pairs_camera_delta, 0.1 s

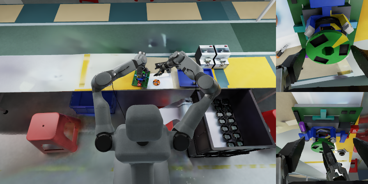R 150 -178 1351, -59 26 76, -21 87 -45, 77. L 36 -190 1395, 7 12 99, -98 -18 9, 70. Camera 1257, 0 -47 -88

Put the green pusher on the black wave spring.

R: rotation rx=-0.1 ry=+0.1 rz=+0.1 grip=-1 | L: position x=-2 y=-1 z=+0 rotation rx=-0.1 ry=+0.0 rz=-0.3 grip=-16
